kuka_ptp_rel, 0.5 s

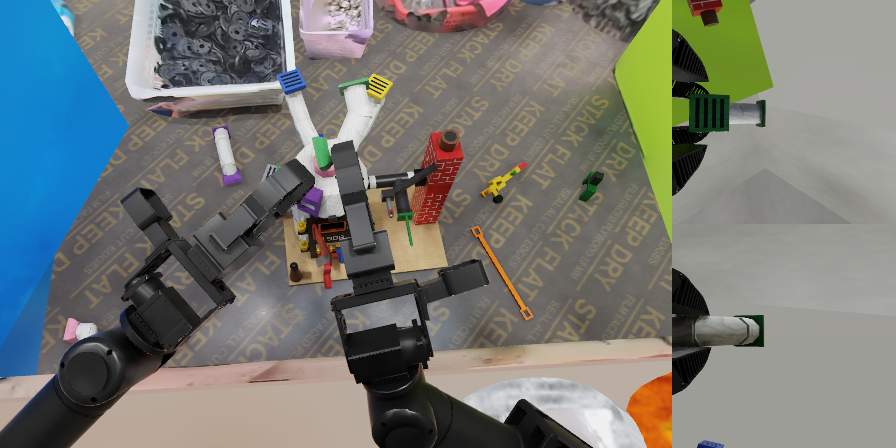R joints -21 -18 56 -128 -69 -40 -30, 470 -9 371, 90 22 37, 40 -10 -91, 26. L joints -12 47 -24 -133 125 3 0, 452 40 357, 60 -73 33, -40 9 91, 53. Camera 146 3 873, 42 0 -91, 0 -100 0

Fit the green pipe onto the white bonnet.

R: GRIP(0.0)
L: PTP_REL {A1 -3.08, A2 -2.43, A3 -1.88, A4 1.38, A5 -0.63, A6 -0.03, A7 1.92}
L: GRIP(53.4)
